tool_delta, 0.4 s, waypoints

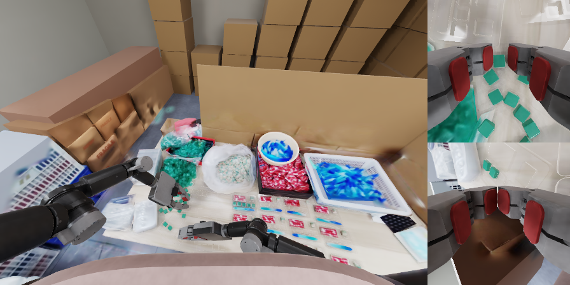R -160 845 161, -78 62 6, 62 78 -5, 11. L -158 887 335, 47 88 -2, -5 1 -100, 28. Base. Camera 901, 0 73 69, 100 -1 0

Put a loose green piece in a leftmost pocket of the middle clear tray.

R500500501500500500499 L500498500499500499501 B500500500
